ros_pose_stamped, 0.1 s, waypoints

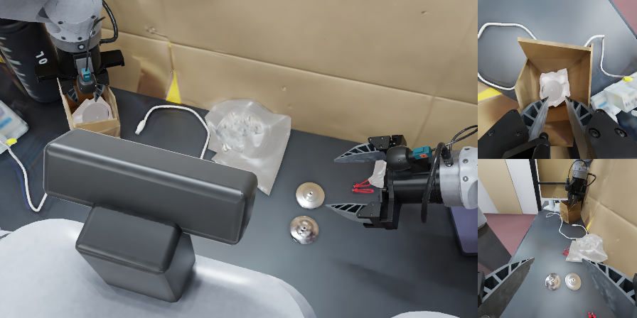R 326 -128 178, -2 86 -50, 100 2 0, 77. L 405 337 114, -9 11 -99, -62 77 14, 27. Camera -33 -76 857, 46 13 -88, 27 -96 0
right_pose: {position: {x: 0.3255, y: -0.1282, z: 0.1782}, orientation: {x: -0.608, y: -0.618, z: -0.348, w: 0.356}}
right_gripper: {position: 0.0769}
left_pose: {position: {x: 0.4053, y: 0.3373, z: 0.1137}, orientation: {x: 0.329, y: -0.942, z: -0.067, w: 0.026}}
left_gripper: {position: 0.0271}

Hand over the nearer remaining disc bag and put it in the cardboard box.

right_pose: {position: {x: 0.3255, y: -0.1283, z: 0.1781}, orientation: {x: -0.609, y: -0.616, z: -0.352, w: 0.356}}
right_gripper: {position: 0.0781}
left_pose: {position: {x: 0.4054, y: 0.3352, z: 0.1275}, orientation: {x: 0.329, y: -0.942, z: -0.065, w: 0.024}}
